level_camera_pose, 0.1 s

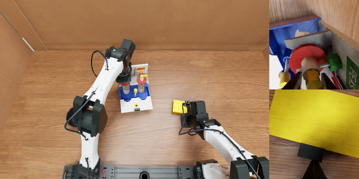R 267 872 282, -3 89 45, 100 -1 7, 0. L -52 746 453, 5 98 20, 6 -20 98, 25. Camera 923, -1 89 46, 100 1 0
R567718321497589545600499507000 L487687363505598520506480598025

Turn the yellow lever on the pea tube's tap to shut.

R566711324496586551600500508000 L487685363505598521506479598019
